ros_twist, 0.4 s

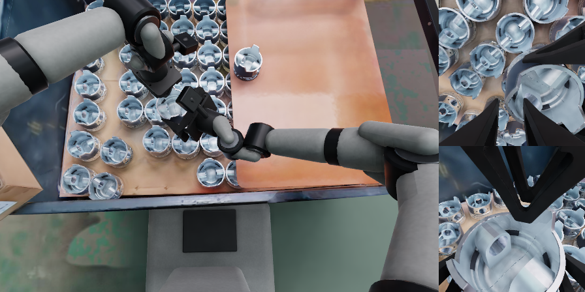R 412 75 204, 47 82 -34, 87 -50 0, 81. L 441 97 245, -1 0 -100, -71 -70 1, 24. Camera 168 -23 810, 23 -2 -97, -2 -100 2

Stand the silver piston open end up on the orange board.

right_twist: {linear: {x: 0.041, y: -0.096, z: 0.008}, angular: {x: 0.01, y: 0.02, z: -0.06}}
right_gripper: {position: 0.068}
left_twist: {linear: {x: -0.042, y: 0.054, z: 0.039}, angular: {x: 0.06, y: 0.04, z: -0.18}}
left_gripper: {position: 0.025}
